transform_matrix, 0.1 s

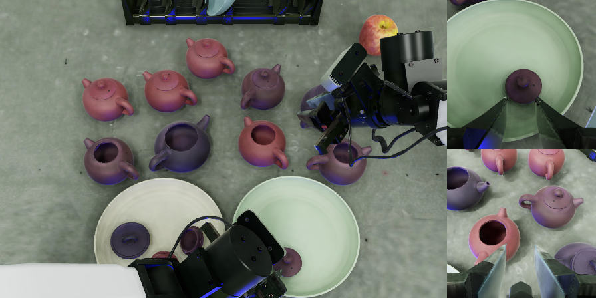R 428 -136 117, 42 60 -68, 82 -58 0, 25. L 203 -72 54, 42 -54 -73, -81 -59 -2, 25. Camera -15 -3 724, 52 0 -85, 1 -100 1
right matrix: 0.393 0.816 0.423 0.428 0.551 -0.577 0.602 -0.136 0.736 -0.003 -0.677 0.117; gripper: 0.025
left matrix: 0.416 -0.808 0.418 0.203 -0.599 -0.589 -0.542 -0.072 0.684 -0.025 -0.729 0.054; gripper: 0.025

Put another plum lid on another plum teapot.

right matrix: 0.392 0.817 0.423 0.428 0.551 -0.577 0.603 -0.136 0.737 -0.004 -0.676 0.117
left matrix: 0.412 -0.811 0.416 0.203 -0.584 -0.585 -0.562 -0.075 0.699 -0.012 -0.715 0.059; gripper: 0.026
